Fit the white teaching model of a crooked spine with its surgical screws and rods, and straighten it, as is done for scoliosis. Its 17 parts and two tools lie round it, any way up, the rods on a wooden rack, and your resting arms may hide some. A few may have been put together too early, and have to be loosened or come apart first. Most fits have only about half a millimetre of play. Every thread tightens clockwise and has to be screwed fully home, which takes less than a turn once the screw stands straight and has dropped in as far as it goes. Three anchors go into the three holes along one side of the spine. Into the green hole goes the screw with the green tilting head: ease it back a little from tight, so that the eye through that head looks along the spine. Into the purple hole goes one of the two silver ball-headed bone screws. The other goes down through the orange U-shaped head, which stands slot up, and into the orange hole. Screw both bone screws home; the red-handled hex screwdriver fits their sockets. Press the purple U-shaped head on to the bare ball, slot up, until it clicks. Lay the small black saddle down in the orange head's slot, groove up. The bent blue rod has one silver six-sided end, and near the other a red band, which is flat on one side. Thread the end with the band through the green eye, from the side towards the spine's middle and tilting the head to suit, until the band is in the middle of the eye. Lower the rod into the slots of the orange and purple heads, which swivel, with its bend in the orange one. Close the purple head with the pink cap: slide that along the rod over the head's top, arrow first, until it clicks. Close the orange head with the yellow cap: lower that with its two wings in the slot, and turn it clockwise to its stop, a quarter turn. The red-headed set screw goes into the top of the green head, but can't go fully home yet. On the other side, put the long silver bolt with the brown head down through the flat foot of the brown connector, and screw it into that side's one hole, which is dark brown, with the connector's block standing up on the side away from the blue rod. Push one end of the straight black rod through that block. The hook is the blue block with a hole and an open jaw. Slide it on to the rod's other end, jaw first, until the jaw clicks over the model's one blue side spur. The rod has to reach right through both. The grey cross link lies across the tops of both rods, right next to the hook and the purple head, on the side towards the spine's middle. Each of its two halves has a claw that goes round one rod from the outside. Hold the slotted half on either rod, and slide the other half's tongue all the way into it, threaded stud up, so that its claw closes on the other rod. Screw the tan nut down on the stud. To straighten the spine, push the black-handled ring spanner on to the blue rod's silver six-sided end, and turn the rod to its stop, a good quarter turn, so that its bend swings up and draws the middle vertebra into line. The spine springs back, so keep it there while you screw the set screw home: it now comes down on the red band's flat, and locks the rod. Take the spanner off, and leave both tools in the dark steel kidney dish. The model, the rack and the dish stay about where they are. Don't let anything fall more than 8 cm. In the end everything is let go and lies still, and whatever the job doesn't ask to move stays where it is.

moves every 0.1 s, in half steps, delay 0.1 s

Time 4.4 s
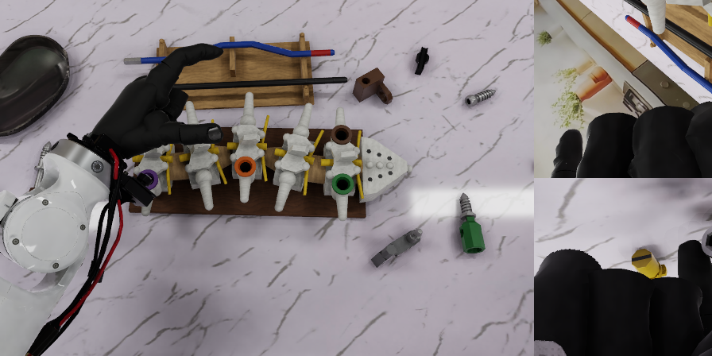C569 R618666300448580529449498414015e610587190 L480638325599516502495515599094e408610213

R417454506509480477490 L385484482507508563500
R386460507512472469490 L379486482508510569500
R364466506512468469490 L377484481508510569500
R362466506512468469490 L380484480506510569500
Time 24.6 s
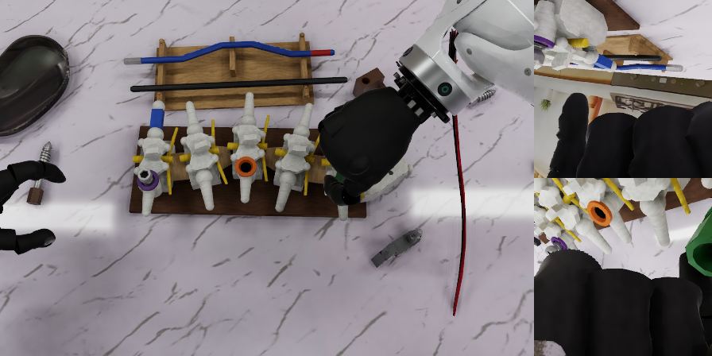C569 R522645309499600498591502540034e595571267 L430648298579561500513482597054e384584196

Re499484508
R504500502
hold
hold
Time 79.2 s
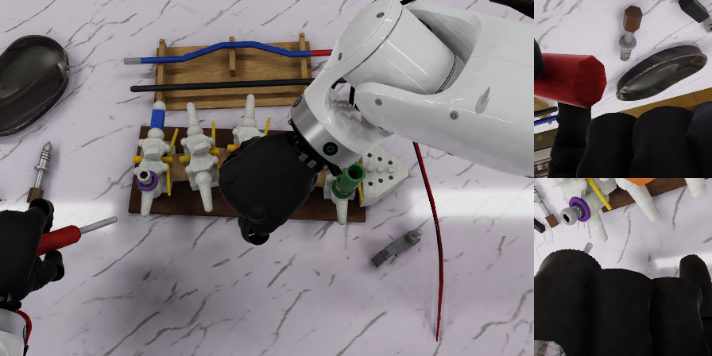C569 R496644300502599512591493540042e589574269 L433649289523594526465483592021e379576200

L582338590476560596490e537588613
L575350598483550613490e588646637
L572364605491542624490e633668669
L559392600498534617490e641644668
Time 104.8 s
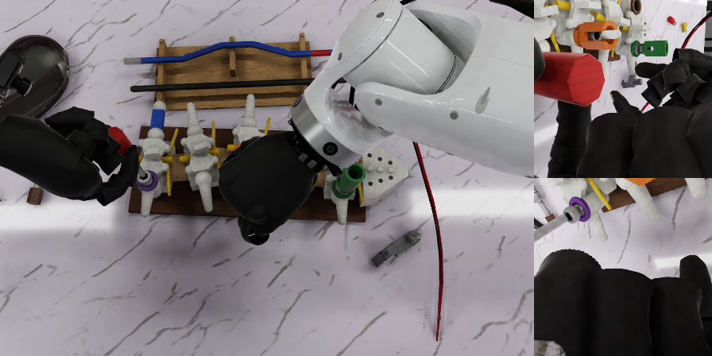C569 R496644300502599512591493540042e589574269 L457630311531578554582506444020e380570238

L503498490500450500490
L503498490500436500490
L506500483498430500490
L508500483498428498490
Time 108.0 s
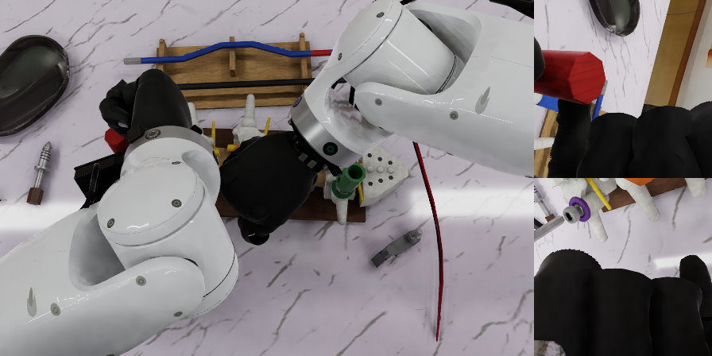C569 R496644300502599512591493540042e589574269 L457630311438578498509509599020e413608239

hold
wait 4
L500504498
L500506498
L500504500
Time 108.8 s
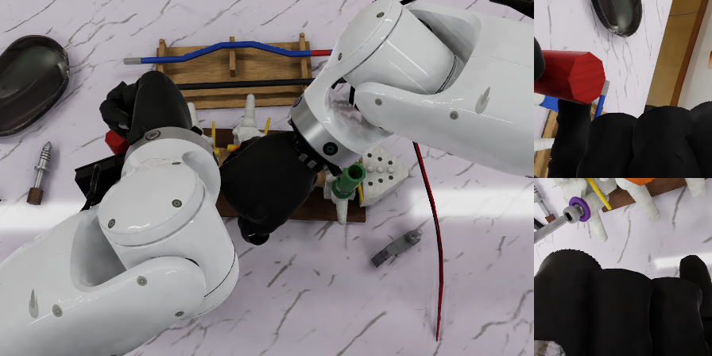C569 R496644300502599512591493540042e589574269 L457630311438579498508509599020e414608238

Le507508489
L500504500e512514481
L500508498
L500508498
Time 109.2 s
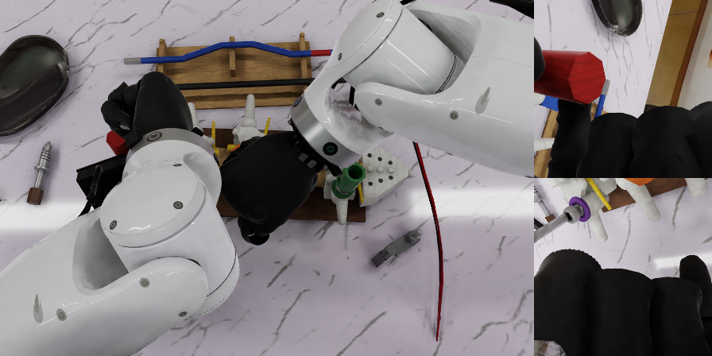C569 R496644300502599512591493540042e589574269 L457631311438578498508509599020e415610236

L500510498
L500510498e513512479
L500510498e513512479
L498510496
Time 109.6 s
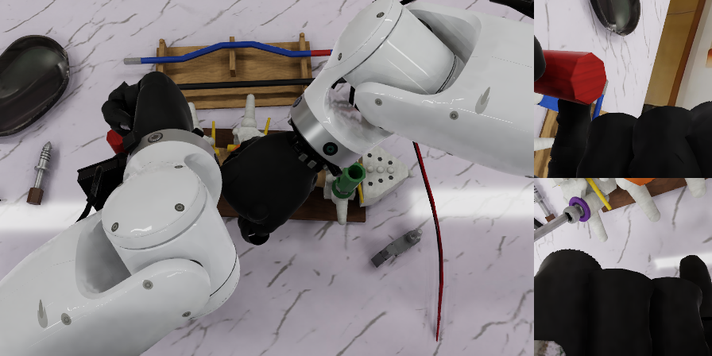C569 R496644300502599512591493540042e589574269 L457631311438578499508508599020e416611234

L500510496
L501510494
L501510494
L501510494
L501510494
L501510494
L501510494
L501510494
L501510494
L501508494
L501500494
L500492496
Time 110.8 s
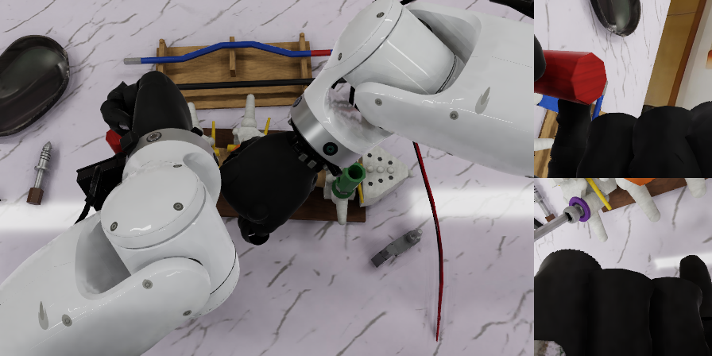C569 R496644300502599512591493540042e589574269 L457631311438578498508508599019e417611233

L500492498
L500492500e511508489
L502496500500514498490e491504475
L502500498498528498490
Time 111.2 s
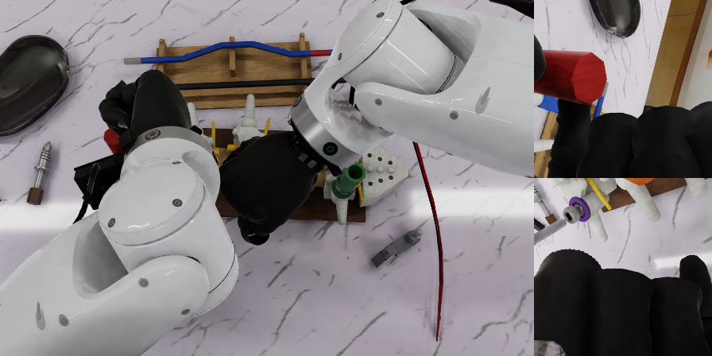C569 R496644300502599512591493540042e589574269 L457630311438578499510509599019e416611232

L496500498500544500490
L494498499502556500490
L490496497502560502490
L490496497502562504490
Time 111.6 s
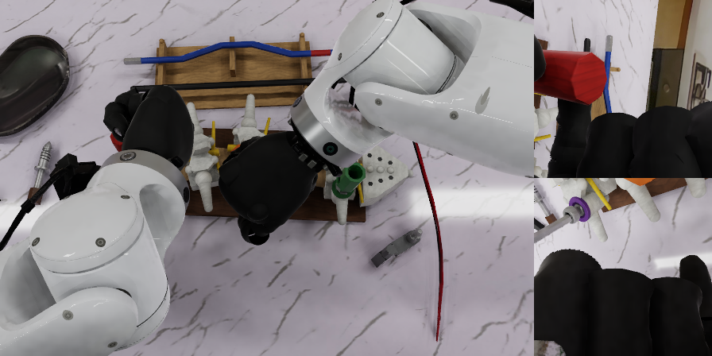C569 R496644300502599512591493540042e589574269 L459630311444580523548509587019e399601227

L490496497500562504490
L488496499500560504490
L488496501502552502490
L488496503502546502490
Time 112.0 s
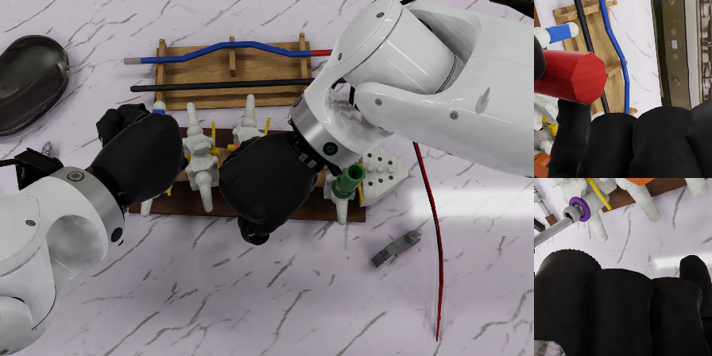C569 R496644300502599512591493540042e589574269 L459630310457580543578509562019e383585224

L488498503502528498490
L489498505503512494490
L496500502
L496502502
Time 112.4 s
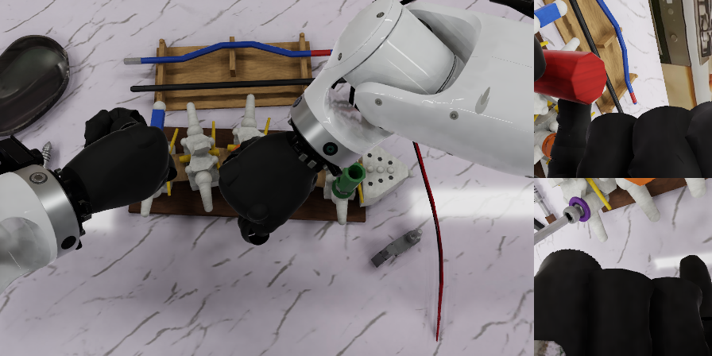C569 R496644300502599512591493540042e589574269 L458630310468580551589506546019e378574222

hold
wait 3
L498502500
L498504500
L498508500
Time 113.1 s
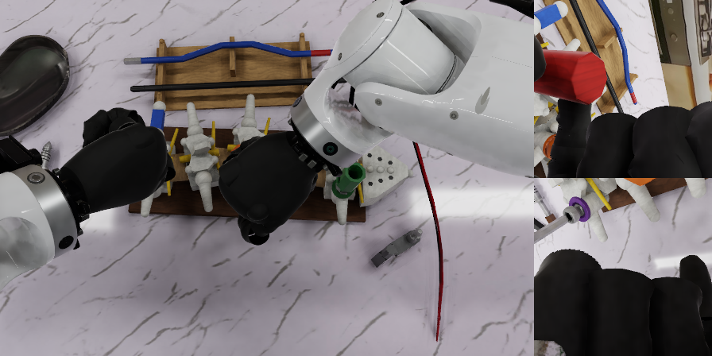C569 R496644300502599512591493540042e589574269 L458630310468580551589506546019e377574222

L500508500
L502506498
L502504498
L502504498
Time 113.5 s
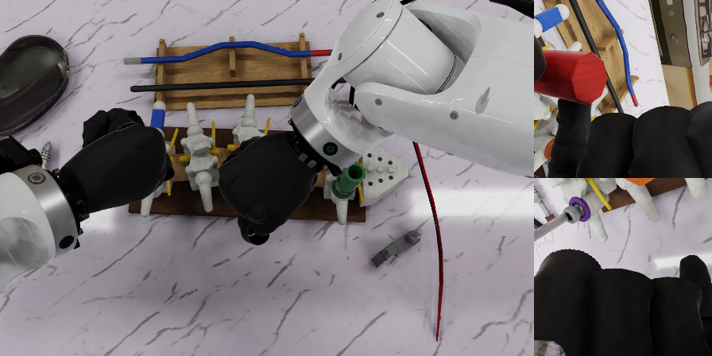C569 R496644300502599512591493540042e589574269 L458631311468580552588505546019e377574222

L502504496
L500504496
L500504496
L500504498
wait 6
L500498496
L503494492
L503494494
L500496498
L500500502
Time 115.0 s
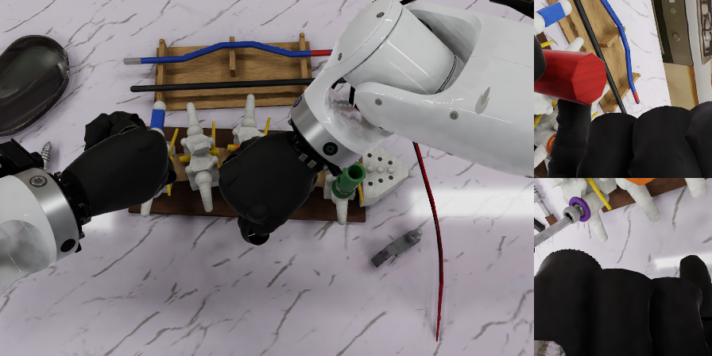C569 R496644300502599512591493540042e589574269 L458631310468580551589506546019e377574222

L500506502
L500506502
L498504500
L498504498
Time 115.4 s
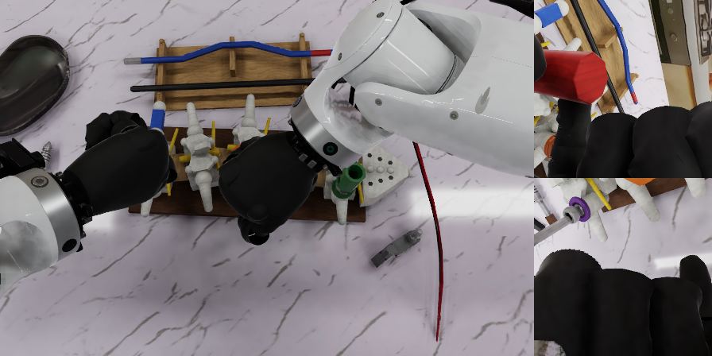C569 R496644300502599512591493540042e589574269 L458631310468580552589505546019e378575222

L498504498
L498504498
L498504498
L498504498
L498504498
L498504498
L498504498
L498504498
L498504498
L498504498
L500500500
L500496502
L500496502
L500496502
L500496502
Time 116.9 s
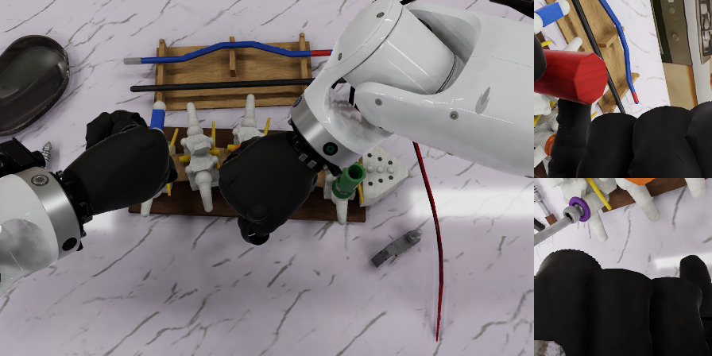C569 R496644300502599512591493540042e589574269 L458631310468580551589506546019e378575222

L500496502
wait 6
L502498504
L503498506
L503500504
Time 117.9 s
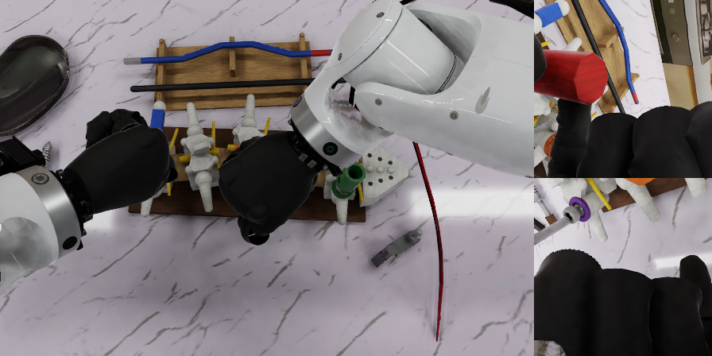C569 R496644300502599512591493540043e589574269 L459631310468580551589506546019e378575222

hold
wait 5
L498504498
L498510498
L498508498
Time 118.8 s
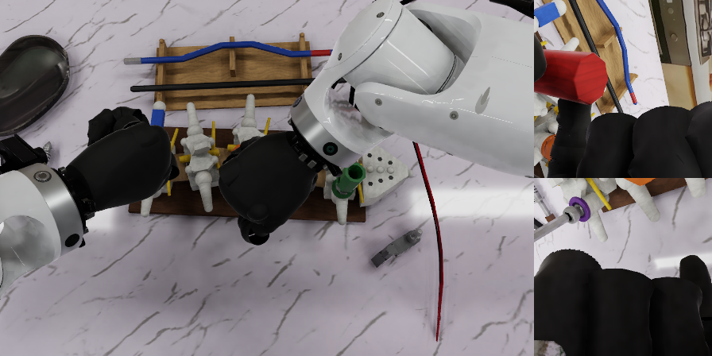C569 R496644300502599512591493540043e589574269 L459631311468580551588506546019e378576223

L500504498
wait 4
L500504498
L502504496
L502504498500508500490
L502504498500516500490
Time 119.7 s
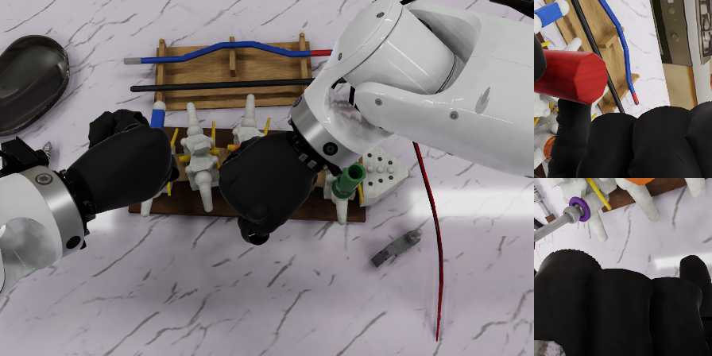C569 R496644300502599512591493540043e589574269 L459632310469580552590506544019e378575222

L498502500502518500490
L496500502502518500490
L496500502500510500490
hold
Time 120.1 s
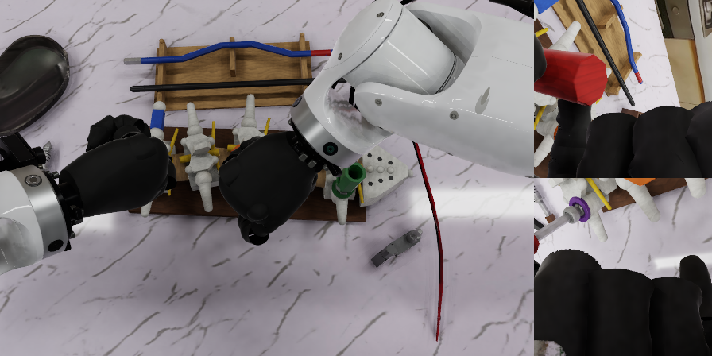C569 R496644300502599512591493540043e589574269 L459632310476580555594505534019e377572222

hold
hold
L498500500500514502490
L498500500500528502490
L496500500500536500490
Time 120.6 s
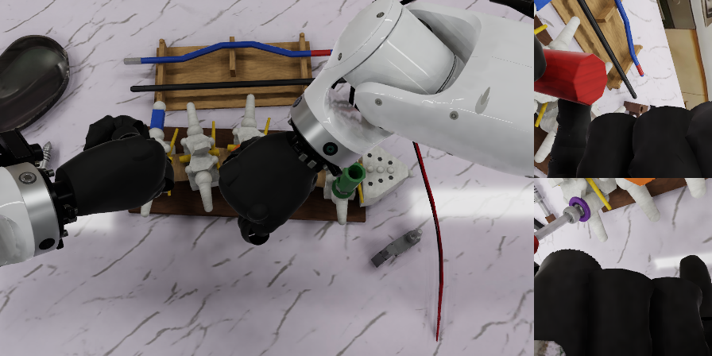C569 R496644300502599512591493540043e589574269 L459632310481580557597506524019e376571223

L496500500500540500490
L496502502500542500490
L496502502500542500490
L496502503500540500490
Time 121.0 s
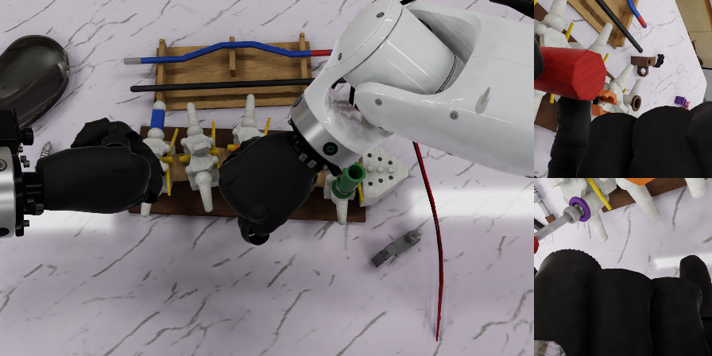C569 R496644300502599512591493540043e589574269 L459632310497580560600506497020e376569225

L496502503500538500490
L496502503500530500490
L497502506500522500490
L498502504502512500490
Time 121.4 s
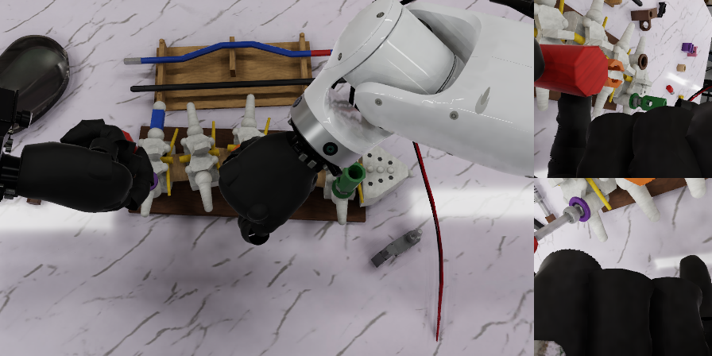C569 R496644300502599512591493540043e589574269 L458632309513580559596505472020e378572228

L500500504
hold
hold
L500500502500500500514
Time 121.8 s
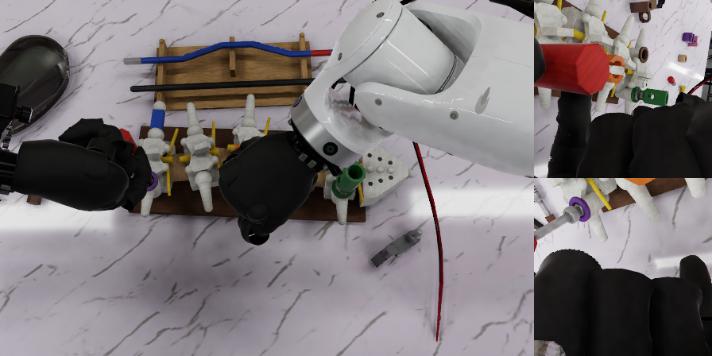C569 R496644300502599512591493540043e589574269 L458632310515580559595505468019e378573230

L500500502500500500514
L500500502500500500509
hold
hold
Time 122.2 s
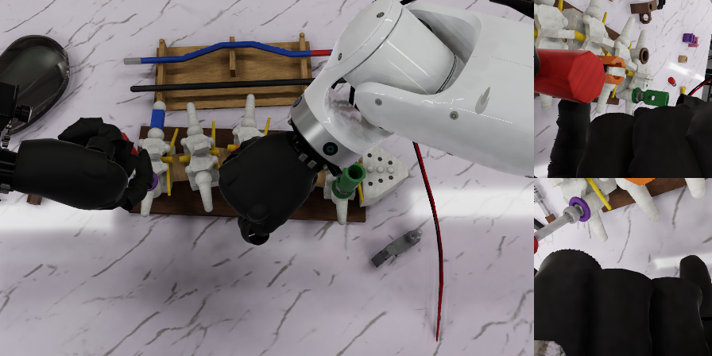C569 R496644300502599512591493540043e589574269 L458632310515580559595506469025e378573230

hold
L503498506
L507498513
L505498511
hold
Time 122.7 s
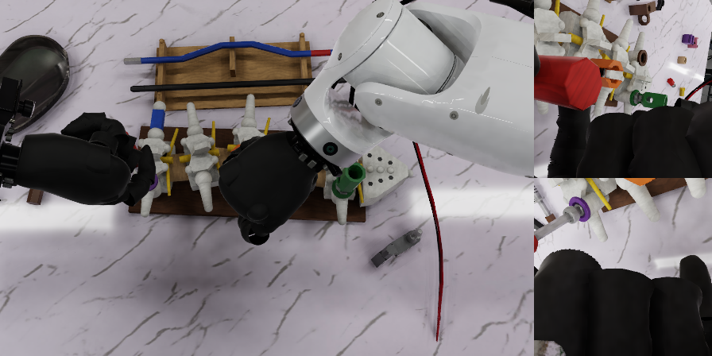C569 R496644300502599512591493540043e589574269 L459632312515580559595505469026e379574231

hold
hold
L500500498500500500480
L500500498500500500480
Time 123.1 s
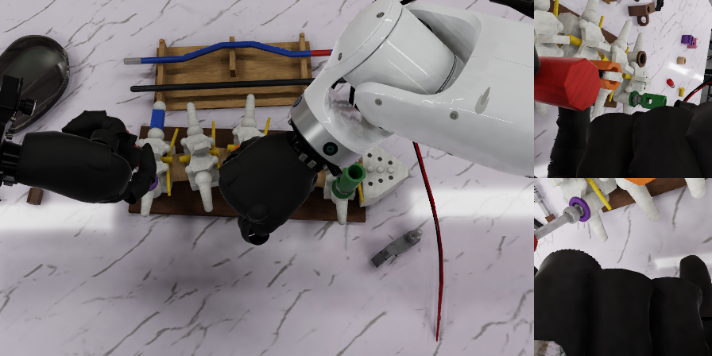C569 R496644300502599512591493540043e589574269 L459632312515580559595505468023e379574231

L500500500500500500492
L500500500500500500492
L500500500500500500492
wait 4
R518488502 L500490500
R536478504498498500500 L500482500
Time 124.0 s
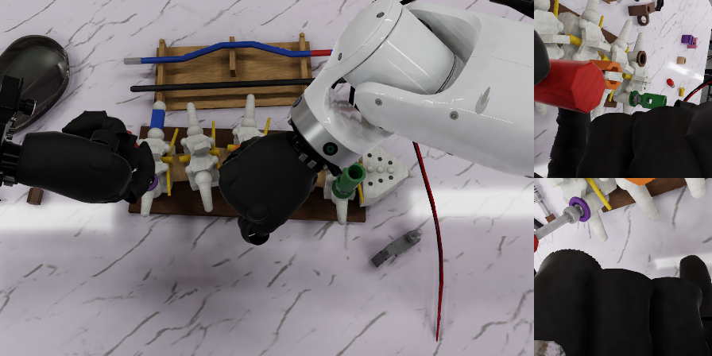C569 R497643300501599512591494541043e591573269 L459632311515580558595505469019e379574231

R566464508 L500468500
R583454510498496498500 L500460502
R597474512e551440482 L513458506502482500490
R599496512500496500500e543448479 L528460505502466500490
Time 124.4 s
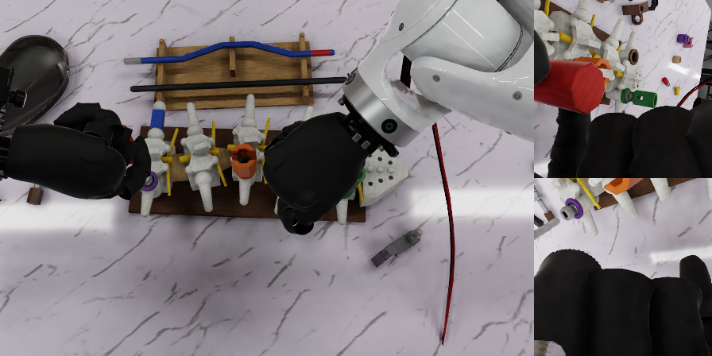C569 R512636301501599510590495543043e598567266 L459625313511580559597506475019e378572230

R584528508 L553470498502450498490
R559546509498498498500 L566478500502434498490
R532546500 L580482491502428498490
R520538500 L588480492502422496490
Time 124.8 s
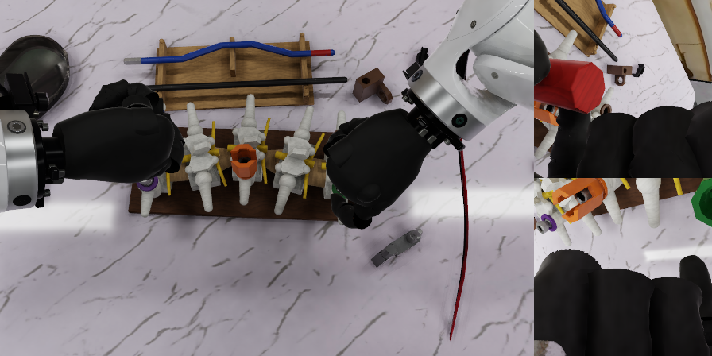C569 R525643303502599510589494545043e602563263 L469622314484579560598506518019e382579229

R506520499 L591478495502418496490e631672530
R502508498 L593480495502414496490e683684536
L590490493501420494490e696658531
L586500488501426494490e698624526
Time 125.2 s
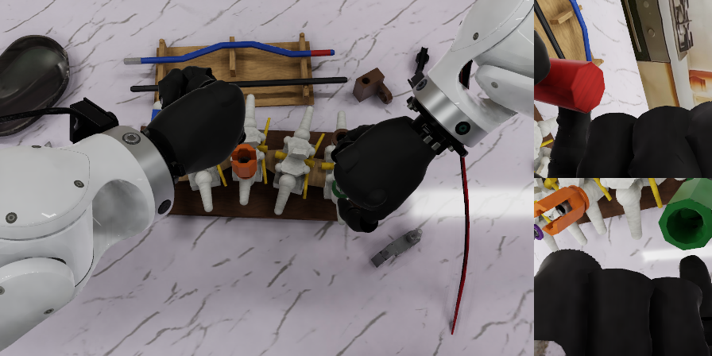C569 R526645303502600510589494545043e602564263 L478620316461577550583505556019e397598233

L570510488498446496490e655578516
L556520489497472496490e598538508
L520514500498488498490
L506506501
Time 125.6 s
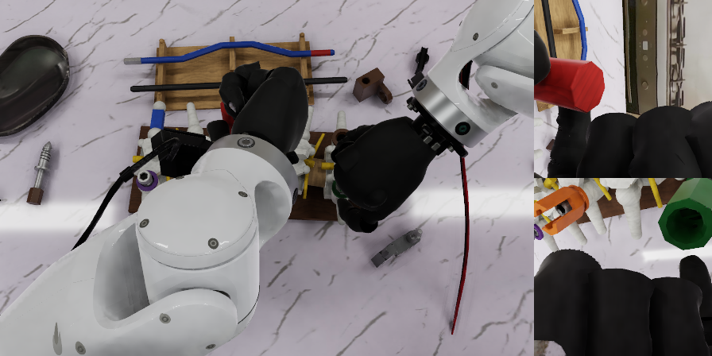C569 R526645303502600510589494545043e602564263 L490621315449578535560503580019e423613236

hold
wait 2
L500508500500494502490
L502518498498488502490
L504526497498494502490
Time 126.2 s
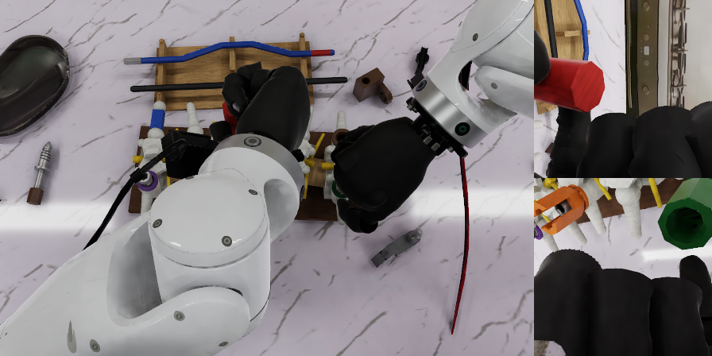C569 R526645303502600510589494545043e602564263 L489622315447578533557504582019e425614236

L504526498
L500526498
L500526498
L500518498
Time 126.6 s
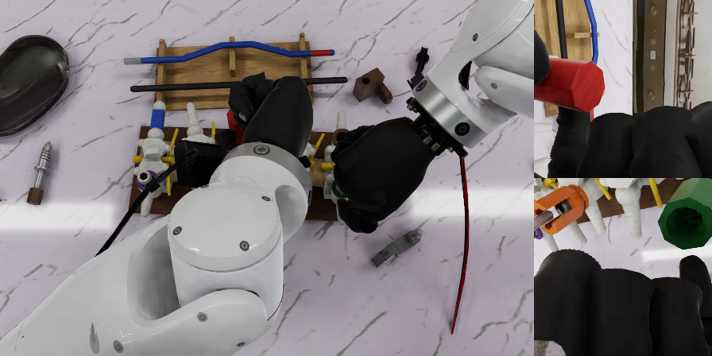C569 R526645303502600509589494545043e602564263 L490627315447578532556504583019e425614235

L498508500
hold
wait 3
L500504500
L500506498
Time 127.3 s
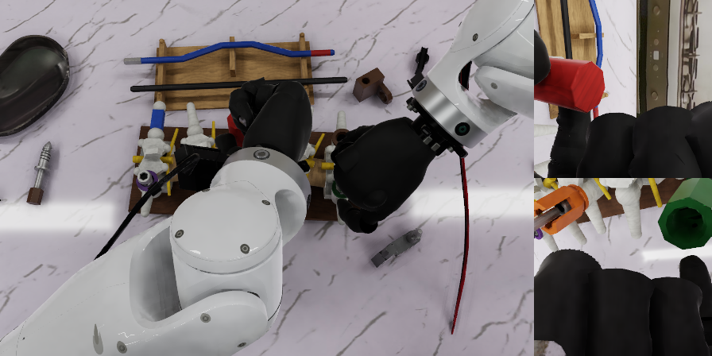C569 R526645303502600509589494545043e602564263 L490628315446578532556504583019e425614234

L500508498
L500510498
L500508498
L500508498
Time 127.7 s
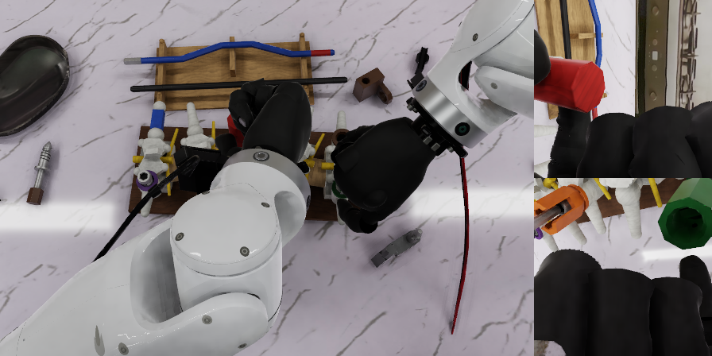C569 R526645303502600509589494545043e602564263 L490629315447578533556504583019e424614234

L500508498
L500508498
L500508498
L500508496
L500506496
L500506498
L500506498
L500506498
L500506498
L500506498
L500506498
L500506496498504500490
L500506496498508500490
L500504496498512500490
L498504496498512502490
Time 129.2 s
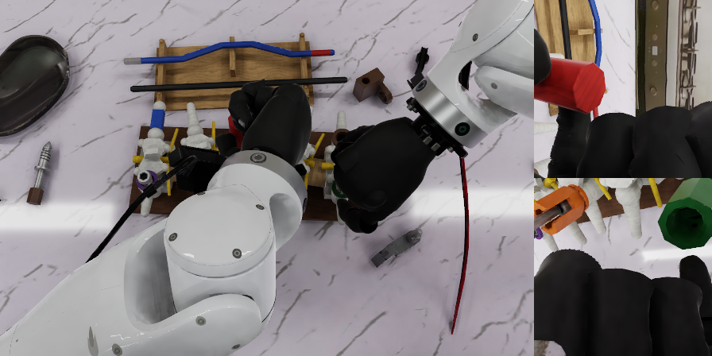C569 R526645303502600509589494545043e602564263 L490629315448578535559503581019e423613234

L498504498498510502490
L498504498500510502490
L498504498500512502490
L496504498498512502490
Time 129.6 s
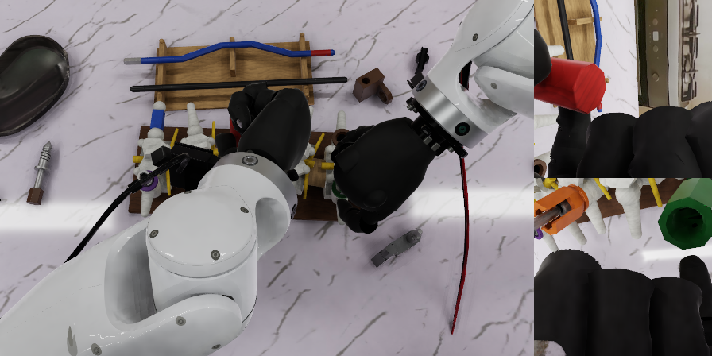C569 R526645303502600509589494545043e602564263 L490629315451578539565503576019e419612235

L496504498498506502490
L496504498
L498504498
L498504498
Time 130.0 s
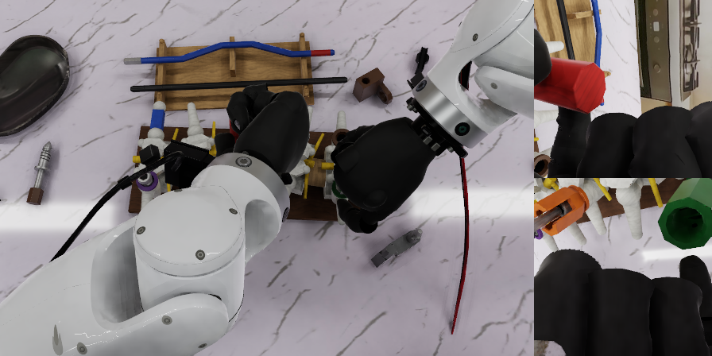C569 R526645303502600509589494545043e602564263 L490629315452578540568504573019e416611235

L498504498
L498504498
L498504498
L498504498
L498504498
L498504498
L498504498
L498504498
L498504498
L498504498500506500490
L500504498500510500490
L500504498498510502490
L500504498498510502490
L500504498498512500490
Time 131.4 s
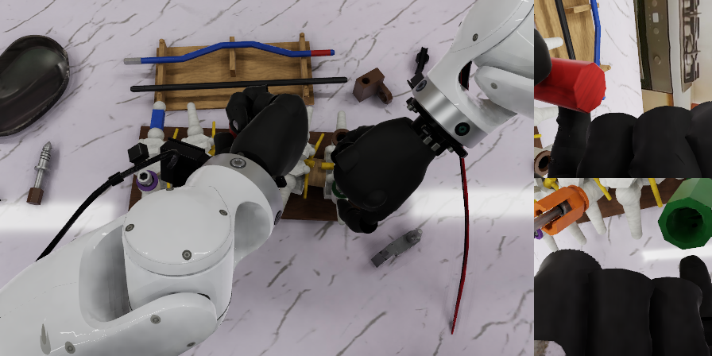C569 R526645303502600509589494545043e602564263 L490629315455578543573504569019e413609235

L500504498498512500490
L500504498500510502490
L500504498500512502490
L500504498498512502490
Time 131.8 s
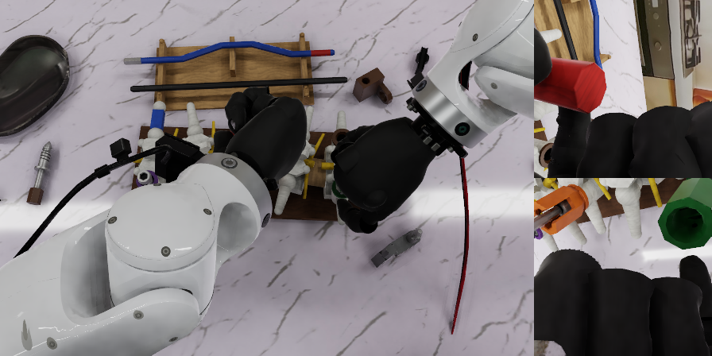C569 R526645303502600509589494545043e602564263 L491629315458578547577503564019e410607236

L498504498498512502490
L498504498500506500490
L498504498
L498504496
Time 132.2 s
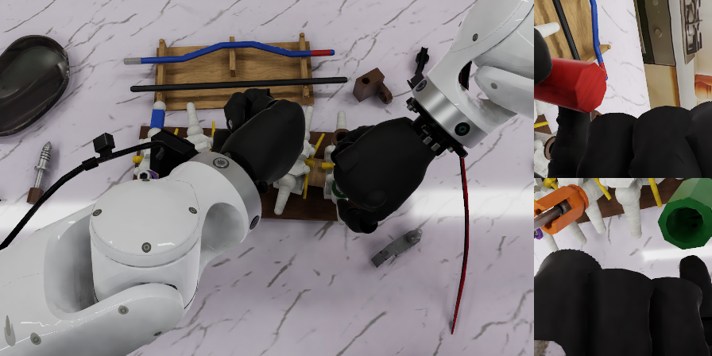C569 R526645303502600509589494545043e602564263 L491629315461578549581503559018e407605236

L500504496
L500504496
L500504496
L500504496
L500504496
L500504496
L500504496
L500504496
L500504496
L500504496
L500500498
L502494498
L502496498
L502496500
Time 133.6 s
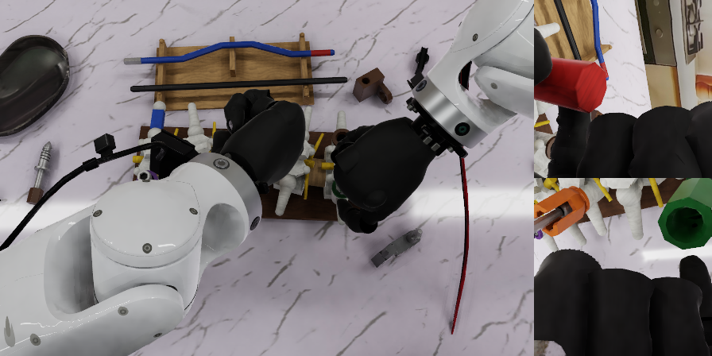C569 R526645303502600509589494545043e602564263 L491629314461578548581504559018e407605236

L502496502
L502496502
L502496502
L500496502
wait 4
L502498502
L502498504
hold
hold
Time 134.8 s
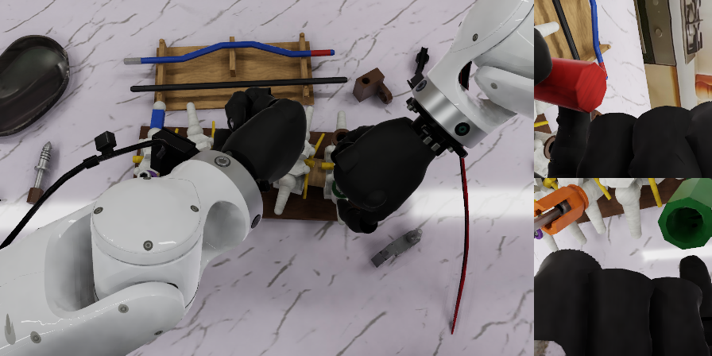C569 R526645303502600509589494545043e602564263 L491629315461578549581504559018e408606236

L502502500
L502504500
L500506500
L500508500
L500508498
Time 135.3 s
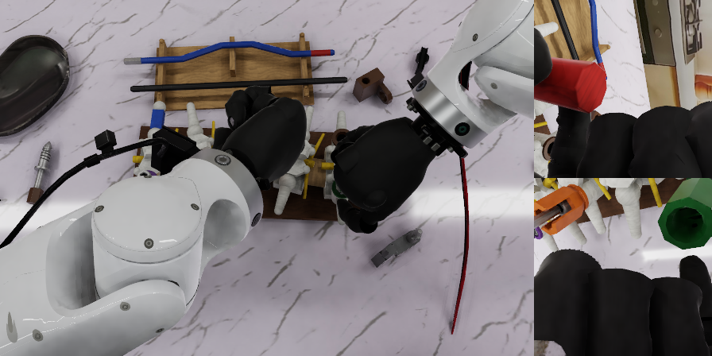C569 R526645303502600509589494545043e602564263 L491629315461578549581504559018e408606237

L500506498
L500504498
L500504498
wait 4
L500502498498506500490
L500502498498512500490
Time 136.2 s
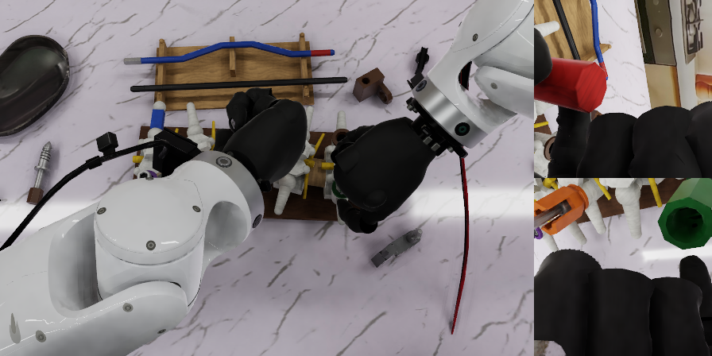C569 R526645303502600509589494545043e602564263 L491630315462578549582503558018e407605237

L498502500500514502490
L496502500500512502490
L496502500500512502490
L498502500500512502490
